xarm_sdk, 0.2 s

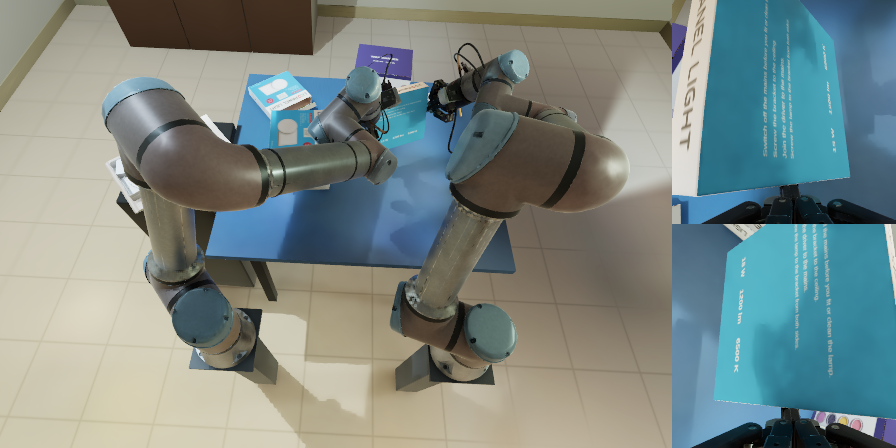R 684 -232 198, 38 44 -81, 75 35 55, 0. L 599 -47 197, 47 -11 -87, -83 -39 -40, 0. Camera -189 28 986, 49 1 -87, 5 -100 2
right.set_servo_cartesian([684.4, -232.1, 197.7, 145.6, -11.5, 122.9])
right.set_gripper_position(0)
left.set_servo_cartesian([599.0, -47.1, 197.1, -155.5, -16.0, -72.3])
left.set_gripper_position(5)

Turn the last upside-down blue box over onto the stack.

right.set_servo_cartesian([671.9, -217.0, 209.3, 139.1, -11.4, 119.3])
right.set_gripper_position(4)
left.set_servo_cartesian([605.0, -28.9, 209.1, -148.6, -15.4, -79.6])
left.set_gripper_position(0)
